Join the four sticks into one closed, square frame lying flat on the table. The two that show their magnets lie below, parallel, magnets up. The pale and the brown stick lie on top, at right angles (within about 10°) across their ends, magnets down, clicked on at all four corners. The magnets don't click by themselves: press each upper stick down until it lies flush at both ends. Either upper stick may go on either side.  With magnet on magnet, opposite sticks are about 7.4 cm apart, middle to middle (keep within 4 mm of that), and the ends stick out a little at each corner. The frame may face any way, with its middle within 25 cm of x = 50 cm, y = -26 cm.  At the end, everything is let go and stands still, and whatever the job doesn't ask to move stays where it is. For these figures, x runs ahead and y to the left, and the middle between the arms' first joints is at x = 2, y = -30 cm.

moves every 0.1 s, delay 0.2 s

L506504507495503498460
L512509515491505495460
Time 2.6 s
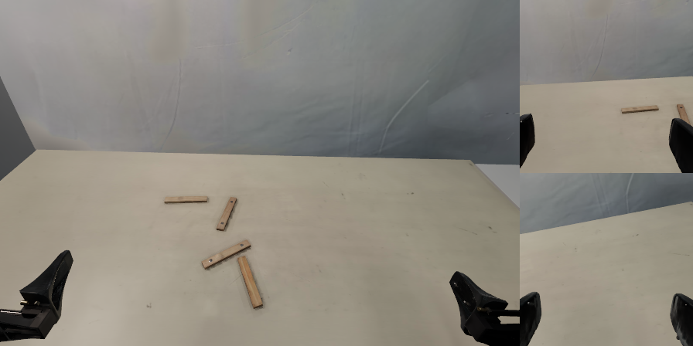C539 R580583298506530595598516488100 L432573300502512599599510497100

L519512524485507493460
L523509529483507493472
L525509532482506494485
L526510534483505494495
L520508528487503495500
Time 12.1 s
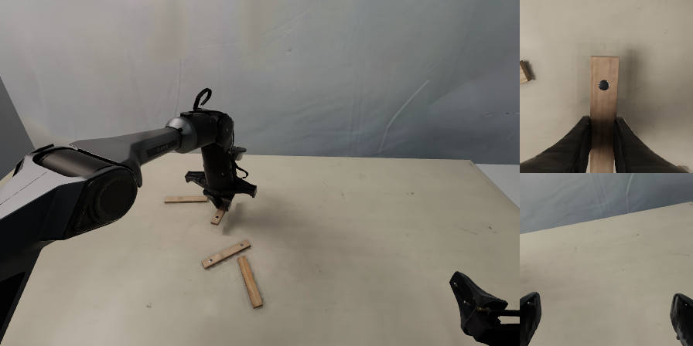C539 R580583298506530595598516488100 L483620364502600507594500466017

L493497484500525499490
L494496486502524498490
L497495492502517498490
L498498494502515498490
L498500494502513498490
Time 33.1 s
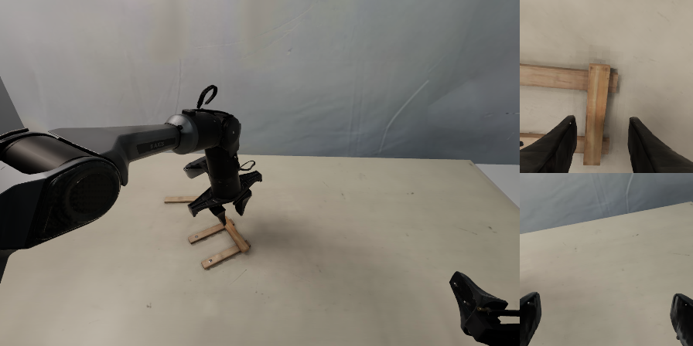C539 R580583298506530595598516488100 L488616354506600503579493561039

L469497523500475499500
L467500524500475499500
L466502524500475499500
L466502524501475499500
L468502523501475499500
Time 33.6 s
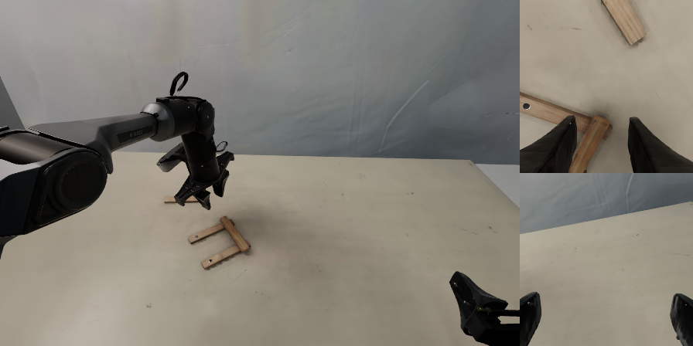C539 R580583298506530595598516488100 L476613365507599508553490584039

L472502521501477499500
L480502515500483499500
L483502512500485499500
L485503510500486500500
L486503508499486500500
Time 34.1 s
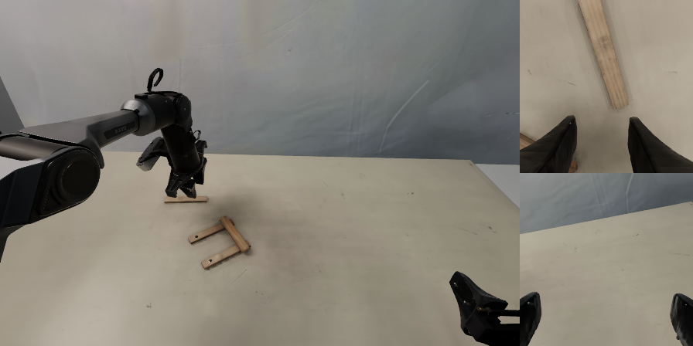C539 R580583298506530595598516488100 L465613374507599513526486596039

L488503506499488500500
L489504505499489500500
L490505504498490500500
L491506503498490500500
L491506503498490500500
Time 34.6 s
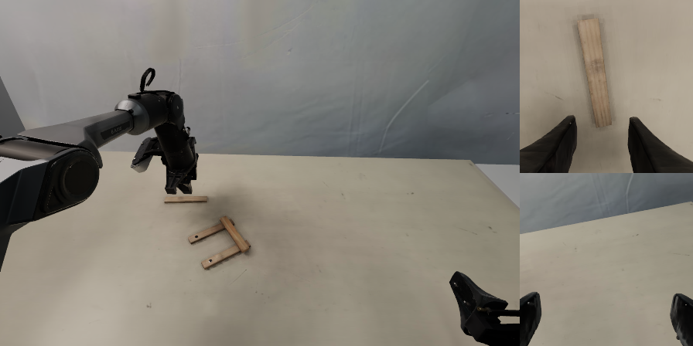C539 R580583298506530595598516488100 L460614378507599515509484598039

L492506502498490500500
L493505501498492501500
L495504499498495501500
L497503498498498501500
L497502498
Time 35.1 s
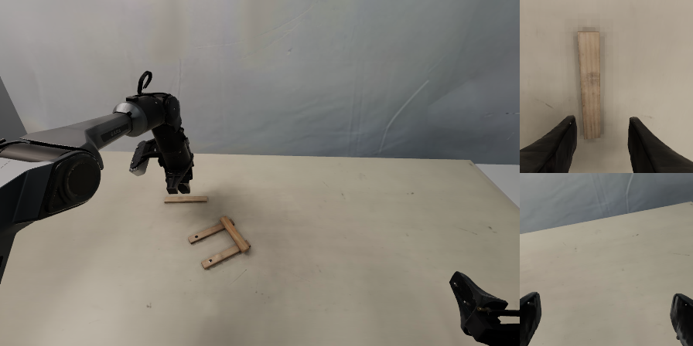C539 R580583298506530595598516488100 L458616380507599515498485599039

L497502498
L497502498
L498502497
L498501497
L498501498
L498501498
L498501498
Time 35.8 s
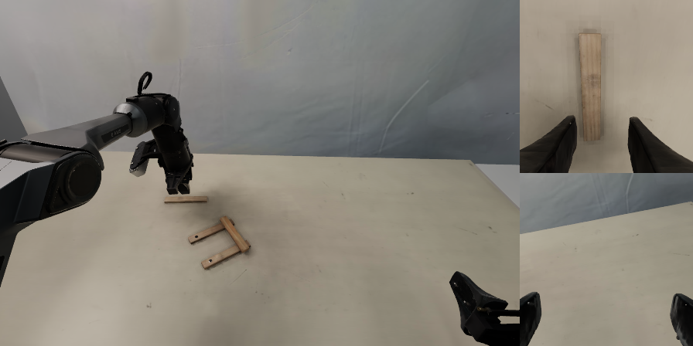C539 R580583298506530595598516488100 L458616380507599515497485599039

L498501498
L498501498
L498501498
L498501499
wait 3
L499503498498499501500
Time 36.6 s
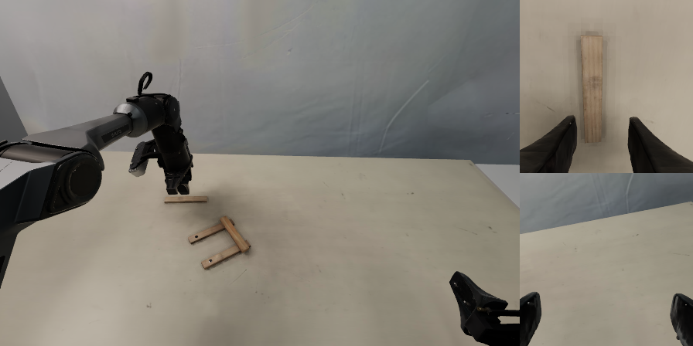C539 R580583298506530595598516488100 L457616380506599514497486599039

L499506497497499502500
L499508497497500502500
L500509497496500502500
L500510497496500502500
L501509497496500502500
L501506498496500502500
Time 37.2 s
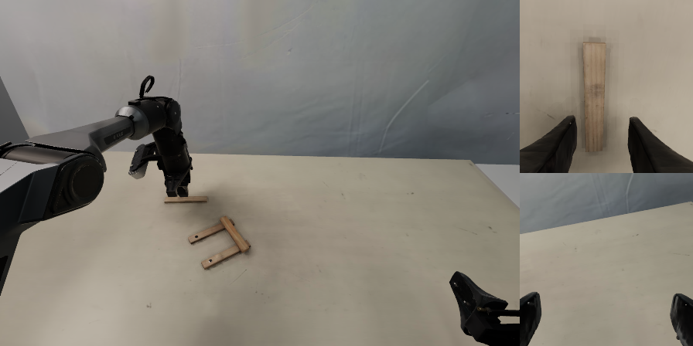C539 R580583298506530595598516488100 L456619380504599513496487599039

L502506498497500502500
L502507499497500502500
L503509499497501502500
L503508499497501501500
L504507499
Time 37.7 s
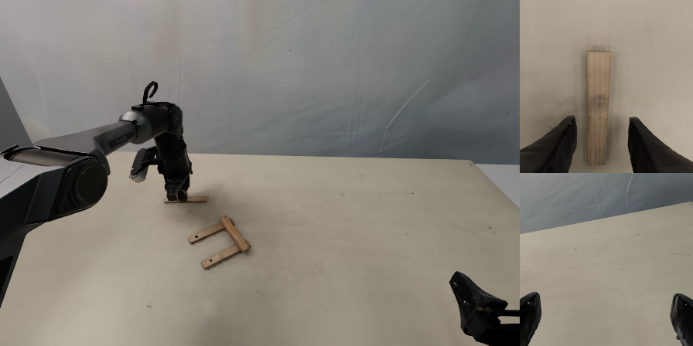C539 R580583298506530595598516488100 L456622379502599511495489599039

L504507500
L504507500
L504508499497501500500
L504508498497501501500
L504506498
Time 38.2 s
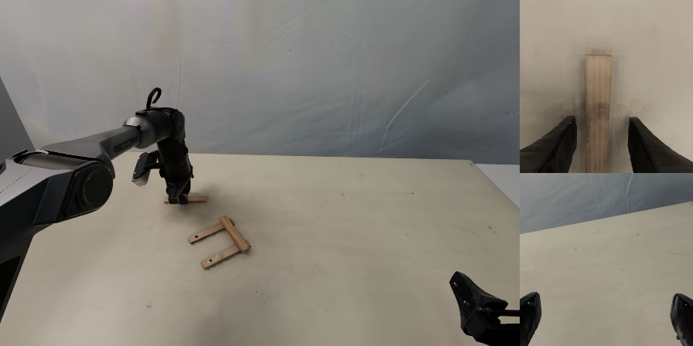C539 R580583298506530595598516488100 L455625380501599510495490599039

L503506497497501500500
L503507496497501500500
L503507496496501500500
L503510495496501501500
L502512493495501501500
L502513493495501501500
L500500500500500500500
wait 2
L501502499
L501505497499500500493
L501509496498500500493
L500510496498500501485
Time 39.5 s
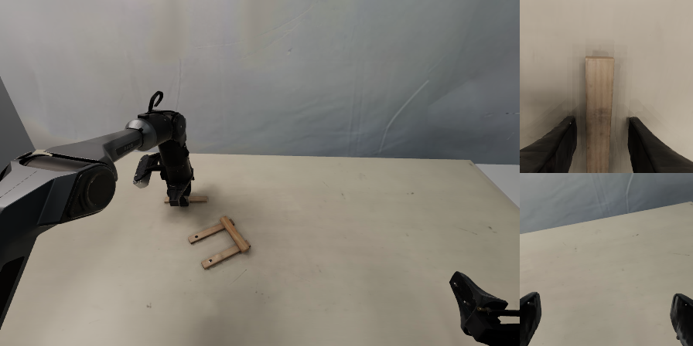C539 R580583298506530595598516488100 L456627379501600509495491599036

L500510495497500501489
L500510496498500500472
L500509497498501500477
L501506498499501500483
L502503500500501500483
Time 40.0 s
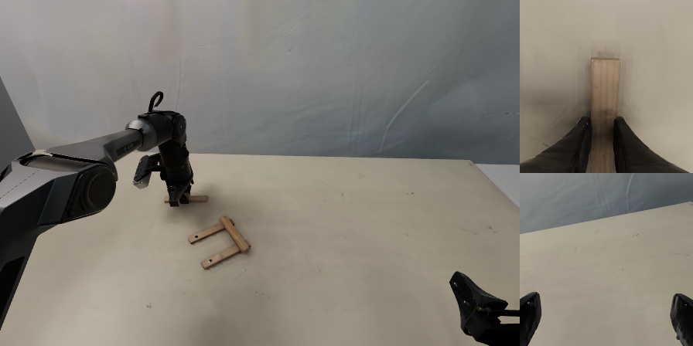C539 R580583298506530595598516488100 L455627379501600508495492600017

L502492500501501500483
L502481501502501499490
L504474495502505500490
L507469488501510500490
L511475480499517500490
L515483475497523501490
L519491470497525501490
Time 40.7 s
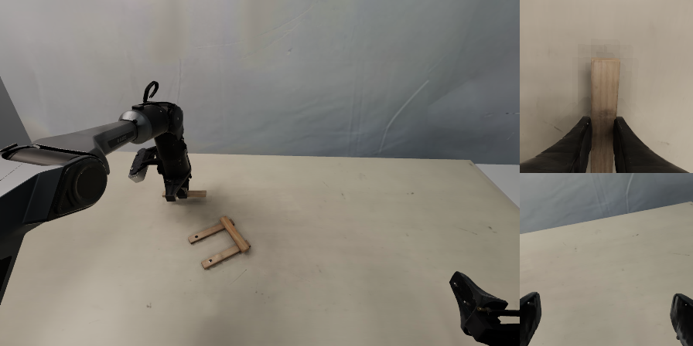C539 R580583298506530595598516488100 L456620377501599510500490599017

L521495467498526500490
L522497466500526499490
L523497467501526498490
L524497468502526497490
L524497467502526497490
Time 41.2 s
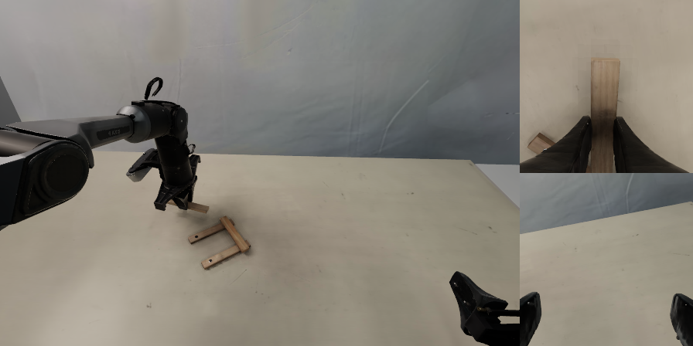C539 R580583298506530595598516488100 L461618363501600503532497595017

L524497468502526497490
L522497471502524497490
L517497480502517497490
L514499484503515498490
L513501487503514498490
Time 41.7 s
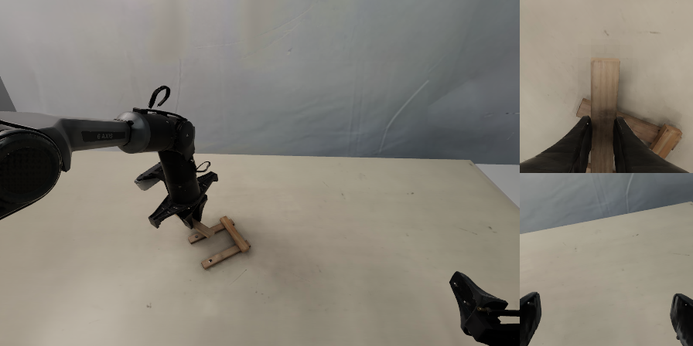C539 R580583298506530595598516488100 L468617349503600501562497579017

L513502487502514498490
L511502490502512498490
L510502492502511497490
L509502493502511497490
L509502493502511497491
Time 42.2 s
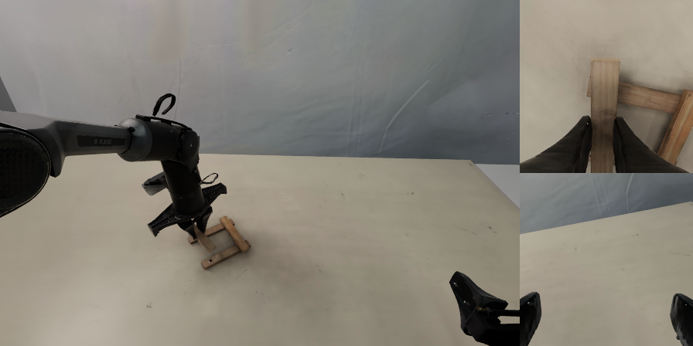C539 R580583298506530595598516488100 L471618343504600501574497567013

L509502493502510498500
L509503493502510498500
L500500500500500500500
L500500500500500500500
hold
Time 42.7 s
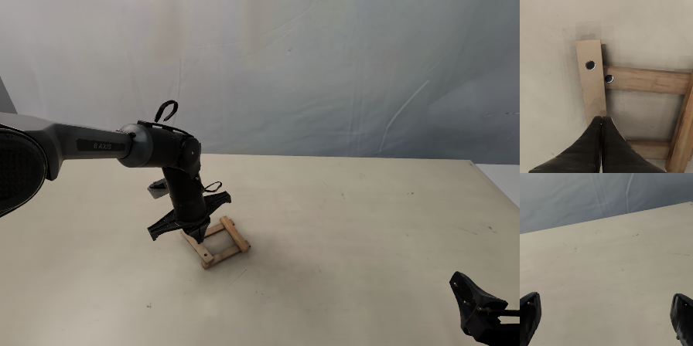C539 R580583298506530595598516488100 L472620341505600500582496557000

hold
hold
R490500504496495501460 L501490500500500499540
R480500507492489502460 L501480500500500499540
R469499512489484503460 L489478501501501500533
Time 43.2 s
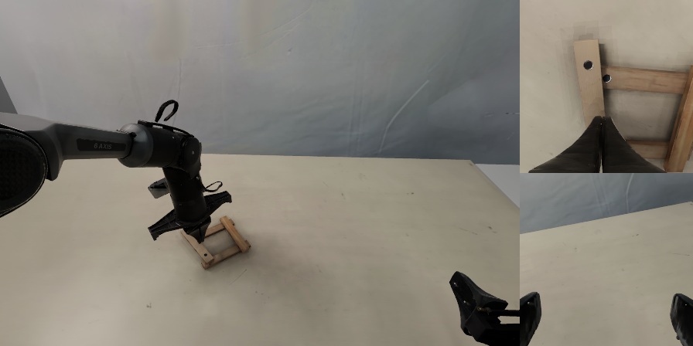C539 R580583298506531595598516489093 L473619341505600500582496557005

R463496515489482504474 L476479502501502500514
R461496516490483504486 L464483502501504501500
R461496516490485503500 L457487500500505501500
R466497515492488502500 L460489498500505502500
R466498515492490501500 L459489498500505502500
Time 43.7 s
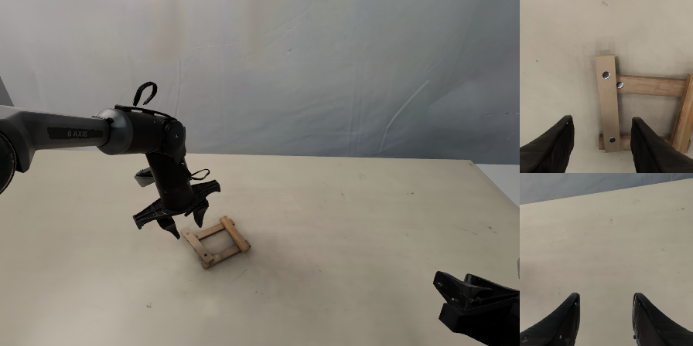C539 R567585302484546587598520508041 L466613342505600501583495556043

R466499515493490499500 L459488498500505502500
R464499515493490498500 L456488498500505501500
R474498512495493499500 L468491498500504501500
R472500512495493498500 L468491498499504501500
R468502514495492497500 L466490498499505501500
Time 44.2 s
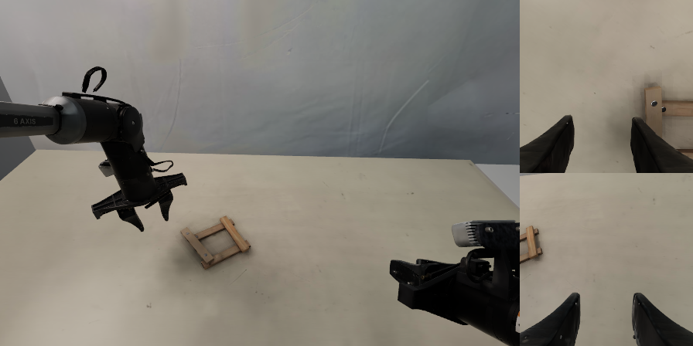C539 R554585307470557576595523521041 L449608342504600501585496552043

R462503516494490496500 L459488498499505501500
R471501512496492497500 L468489500500504501500
R470503512496492496500 L470489501501504501500
R466506514495491495500 L469488502501505501500
R459506517494490495500 L465486502501505501500
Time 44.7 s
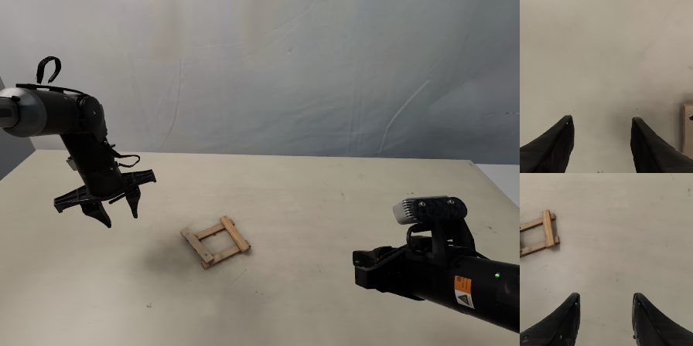C539 R542587311465565567593521529041 L435605342503600499587498549043

R471504512495493496500 L474489502501504501500
R471506511495493495500 L478490501501504501500
R468509511495493494500 L480491501501504501500
R462512514494491492500 L477490502501505501500
R473509510495493494500 L482491501501504501500
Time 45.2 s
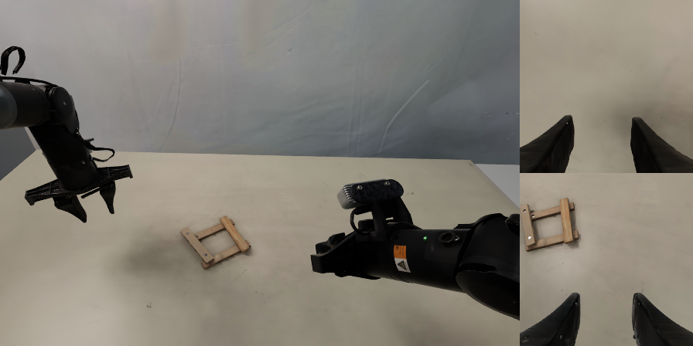C539 R529590317462572558591518537041 L424602342502600499590499545043

R473510510496493493500 L490494501
R469512510495493493500 L497497500
R462515513495492492500 L499497501
R473511509496494494500 L500497501
R473512509496494494500 L500498501
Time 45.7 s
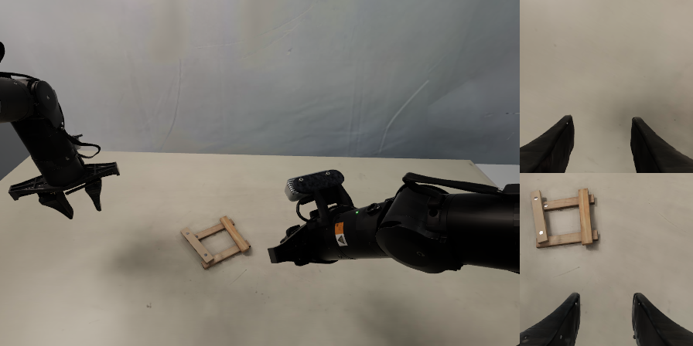C539 R516594322463579549588513546041 L419601342501600499591500542043

R470514510495493493500 L500498501
R463516513495492492500 L500498501
R461517513495492492500 L500498501
R461518512495492492500 L500498501
R465517511496492492500 L500498501
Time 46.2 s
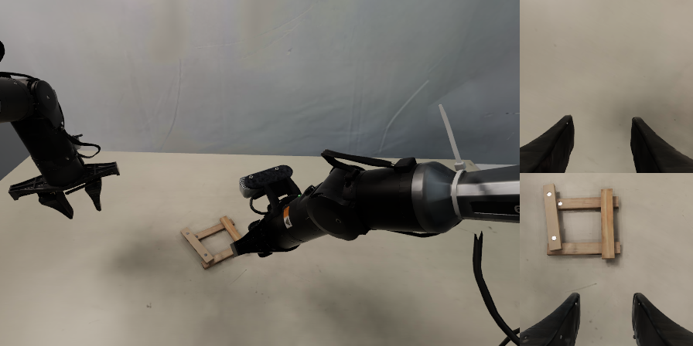C539 R502600327466584542584508553041 L419601342501600499591500542043

R465518510496492492500 L499498501
R465519511496493492500 L499498501
R470516508496494494500
R473515507497495495500
R477513505497496495500
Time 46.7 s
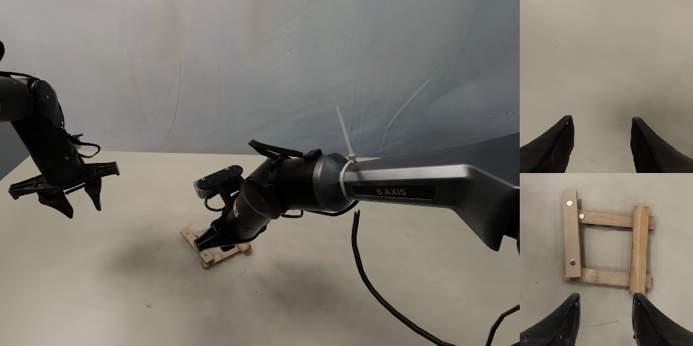C539 R486608334471589534579502562041 L419600342501600499591499541043

R479512505497496496500
R483511503498497496500
R486509502498497497500
R488507501498498498500
R490506501498498498500
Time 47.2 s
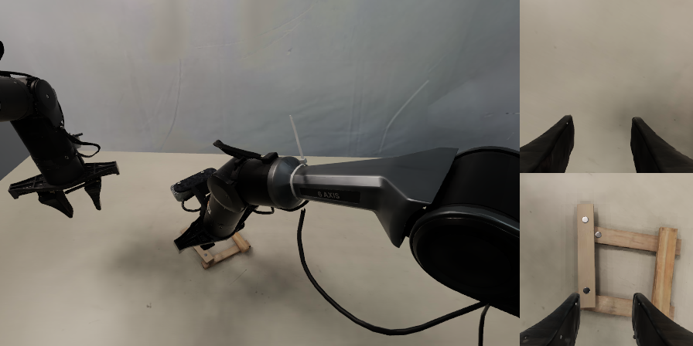C539 R479612337473591531576500565041 L419600342501600499591499541043

R492505500
R492505499
R492505499
R492505499499498499500
R494504499
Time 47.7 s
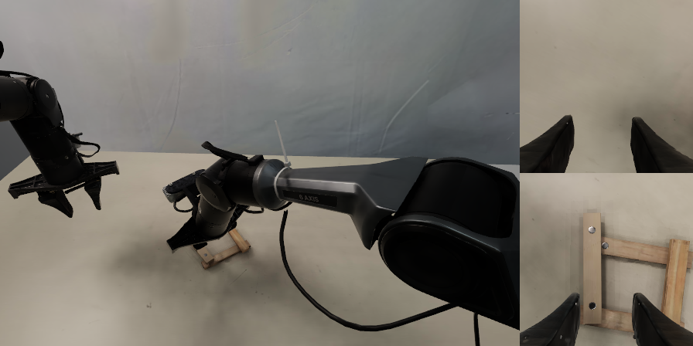C539 R475614338474592530575500566041 L419600342501600499591499541043

R496503498
R498501497
R499501497
R499501497
R498500497
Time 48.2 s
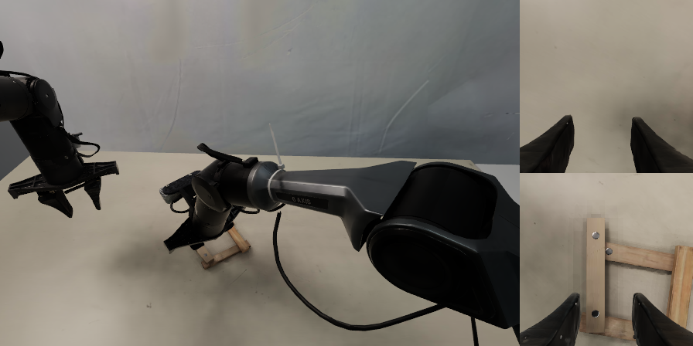C539 R474615339474592530575500567041 L419600342501600499591499541043

R499500497
R499501497
R499501497
R499501497
R499501497
R499501496
R499501497
R499501497
R499501497
R499501498
R499501498
R499501498
R499500498
R499500498
R499500498
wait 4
R497503499
R496505500
R495506501501499501500
R496507501
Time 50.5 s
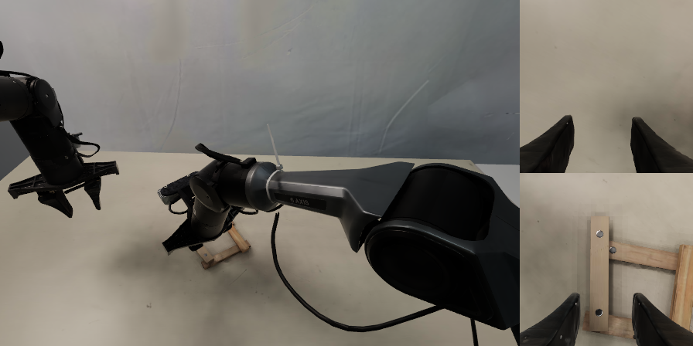C539 R473615338474592529574500567041 L419600342501600499591499541043

R496508501
R496509501
R497508501
R498509500
R498509501
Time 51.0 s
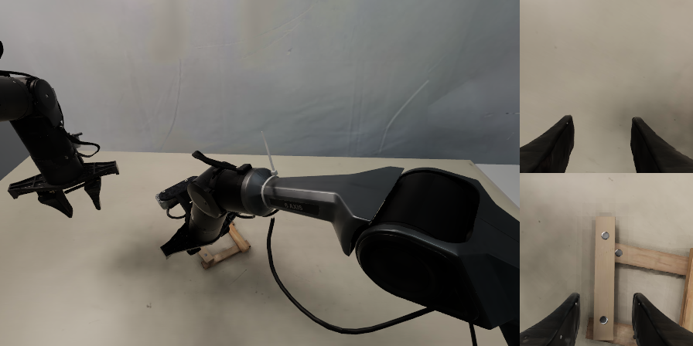C539 R472619338474592529574500568041 L419600342501600499591499541043

R498510501501500500500
R499510500
R499510500
R500510501
R501509502
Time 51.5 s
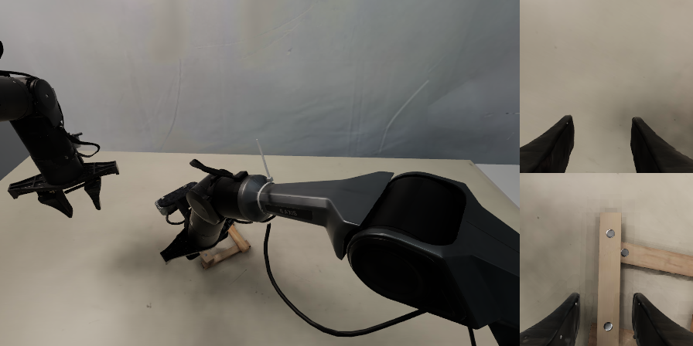C539 R471621337474592528573500568041 L419600342501600499591499541043

R501511502
R502511502
R502510501
R503510500
R504510500500500498500
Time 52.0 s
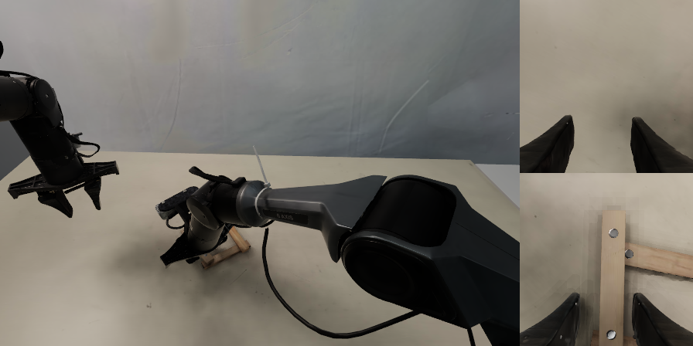C539 R471624337473592528573500568041 L419600342501600499591499541043

R504509500
R504509499
R500500500500500500500
hold
hold
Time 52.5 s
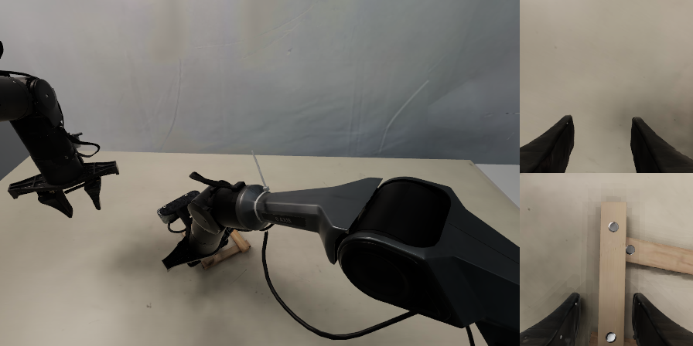C539 R471627337474592528573500568041 L419600342501600499591499541043

hold
R502501502500500500488
R503500503500500500488
R503500503500500500465
R503501502500500500471
R502501501500500500484
R502501501500501500484
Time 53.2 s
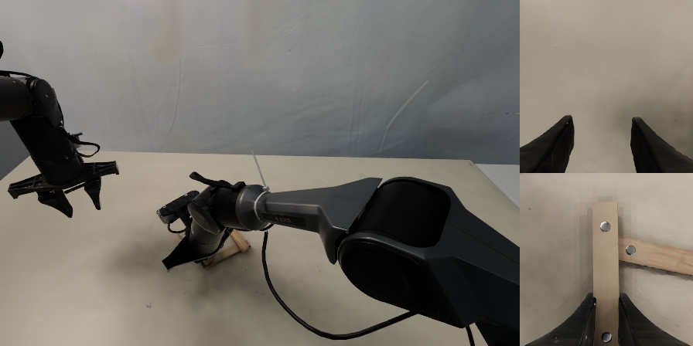C539 R471627337474592528573500569017 L419600342501600499591499541043

R502500502500501500485
R502488502
R503477502
R511475503496505501490 L508500499500498496500
R518474506493510504490 L515501499500497493500
R524478506490514505490 L522501498500496490500
